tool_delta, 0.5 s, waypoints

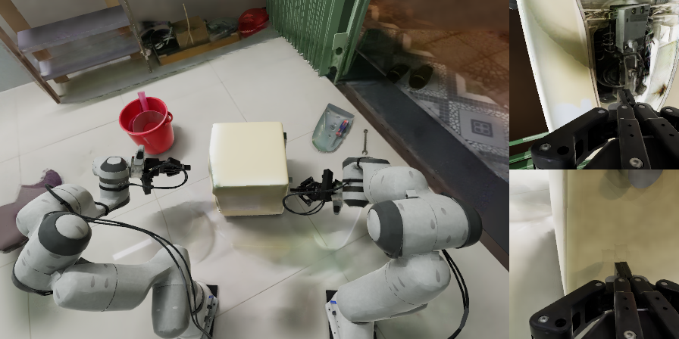R 147 1064 534, -89 38 24, 22 -10 97, 0. L -300 992 611, 94 31 16, -32 95 4, 0. Camera 1218, -1 86 52, 100 2 0

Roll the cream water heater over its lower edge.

R509487513500501501501 L500500500500500500499
